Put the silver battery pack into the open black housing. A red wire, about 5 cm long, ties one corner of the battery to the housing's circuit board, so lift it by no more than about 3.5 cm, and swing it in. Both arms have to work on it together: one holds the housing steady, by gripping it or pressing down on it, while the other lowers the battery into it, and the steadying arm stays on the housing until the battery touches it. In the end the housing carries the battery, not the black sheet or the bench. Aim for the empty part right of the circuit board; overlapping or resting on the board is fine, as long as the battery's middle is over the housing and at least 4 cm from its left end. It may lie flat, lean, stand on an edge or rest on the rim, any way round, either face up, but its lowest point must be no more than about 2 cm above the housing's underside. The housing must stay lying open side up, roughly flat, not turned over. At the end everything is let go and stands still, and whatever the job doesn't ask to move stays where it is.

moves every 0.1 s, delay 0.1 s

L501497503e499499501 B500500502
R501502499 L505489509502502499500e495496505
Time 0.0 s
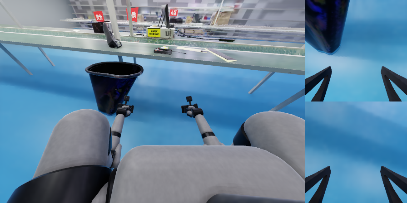C545 R589655386515563576597476501089e577604268 L443656385485564575598522500089e455604267

R501502499 L511475519505504498500e491491510
L517461528507507498500e486486516
L521449534508508497500e482480521
L524437537510509497500e479474525
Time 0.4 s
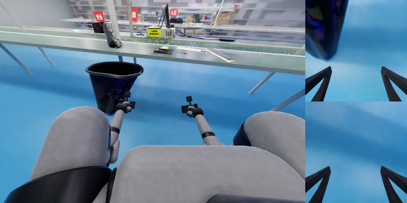C545 R589655386515563576597476501089e577604268 L449646393493560579598517495089e452600272

L526430537510510497500e477469526
L527426533509511497500e476463527
L527421529509511497500e475457526
L525420522508511498500e475452524
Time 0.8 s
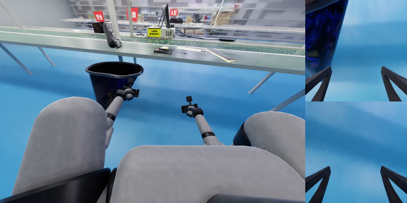C545 R589655386515563576597476501089e577604268 L461619407510551586598512482089e444588282

L523422515506510498500e475447521
L519424509505509499500e477444517
L514426504504508499500e479441512
L508430499502506499500e481440506
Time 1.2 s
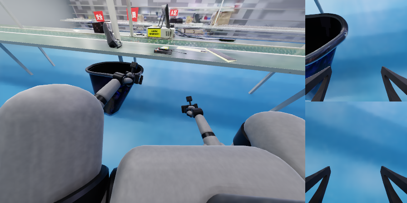C545 R589655386515563576597476501089e577604268 L473590412525544586595508468089e435567290

L502433494501503499500e483441501
L497438491501501499500e485442496
L493443489e487445491
L490448487500499499500e490450488
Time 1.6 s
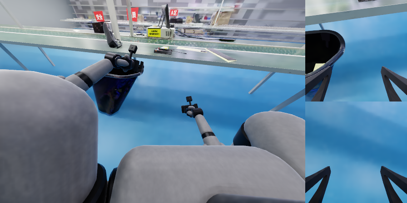C545 R589655386515563576597476501089e577604268 L475565409531544584593505463089e428544291

L488452487500498498500e492455486
L488457487500497498500e494461484
L488465487500497498500e495468485
L488472489500497498500e496474486
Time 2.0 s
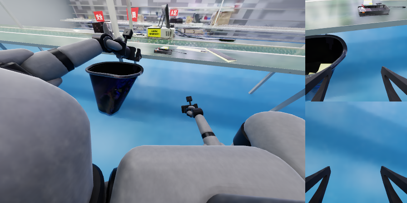C545 R589655386515563576597476501089e577604268 L473547403531544584594501465089e426528286

L490480491500497499500e498481489
L494488495e499489493
L496495498e499496497
L498501499
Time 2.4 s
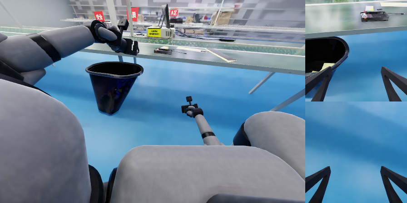C545 R589655386515563576597476501089e577604268 L470540400529544585594500467089e425521282

L498503499
L498502499
L498501499
hold
hold
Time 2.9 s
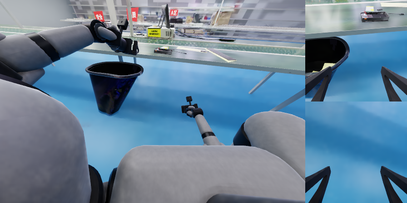C545 R589655386515563576597476501089e577604268 L470539400529543585595500468089e425520282

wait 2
R497495504501499501500e501498502
R487483515502494503500e504494508
R472465531505488506500e509487517
R458445543507482508500e514480526
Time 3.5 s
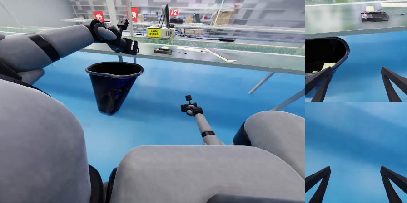C545 R584651390509563578598479506089e578603270 L470539400529543585595500468089e425520282

R449428547508478508500e518472532
R440416544509473509500e520464535
R433406535508470508500e520457536
R431401522507468507500e520450536
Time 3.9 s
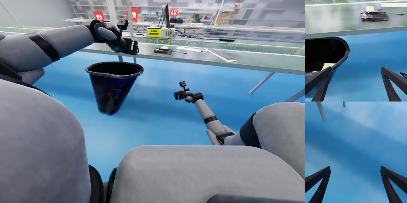C545 R559623406472553580592491538089e584591283 L470539400529543585595500468089e425520282

R430399508505466505500e519444533
R435402492504465503500e518439529
R441407479502466501500e516435523
R451417467500468499500e514435516
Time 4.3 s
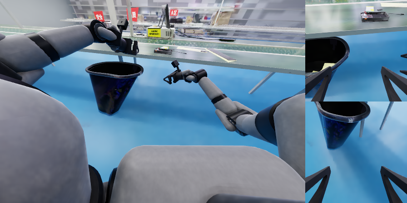C545 R529584406432545558563495578089e591569295 L470539400529543585595500468089e425520282

R460425460499471497500e511436510
R470434456499474496500e509440504
R477444455498477496500e507445499
R486454459497482496500e506452495
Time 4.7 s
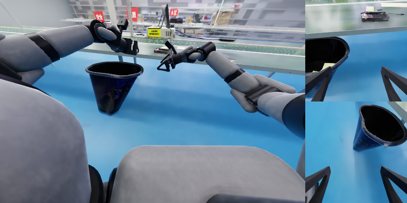C545 R511556388416548523525497597089e594545300 L470540400529543585595500468089e425520282

R491463465497486497500e504461494
R497474474498490497500e503472494
R500486484499494498500e502484495
R502496493e502493497
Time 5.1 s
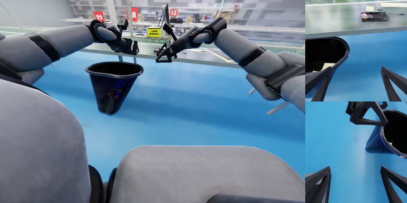C545 R507541375415552506506499600089e596531298 L470540400529543585595500468089e425520282

R502502497
R502502499
R501501499
R502501499
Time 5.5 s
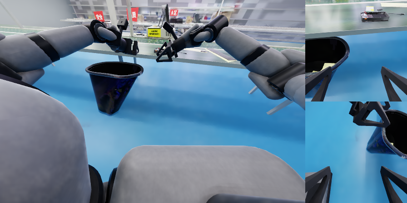C545 R507541374415552505505499600089e596529298 L470540400529543585595500468089e425520282

R502501499
hold
hold
hold
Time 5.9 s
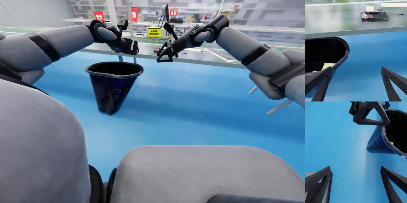C545 R508541374415552505505500600089e596529298 L470540400529543585595500468089e425520282

hold
B505500498
B510499497
B515498496
B518498496
B519497495
B519497495
